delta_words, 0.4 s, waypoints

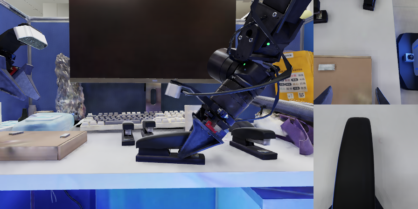R 50 98 371, -65 75 8, 14 1 99, 30. L -246 -1 394, 70 71 1, 3 -2 -100, 46. Camera 117, 0 4 100, 100 0 0

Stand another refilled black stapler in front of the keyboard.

R right 1 up 41 away 10 cw 3 close 30 L right 0 open 1
